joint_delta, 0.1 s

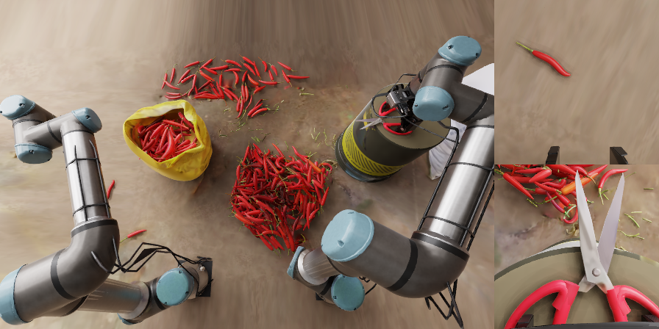R joints 61 -77 69 -81 -90 46, 573 -463 367, 0 0 -100, 96 27 0, 88. L joints 115 -74 76 -92 -90 -269, 497 680 285, 0 0 -100, 91 41 0, 45. Camera 144 -4 1131, 32 6 -94, 2 -100 -6

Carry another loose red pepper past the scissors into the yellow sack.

L548510559431499248501
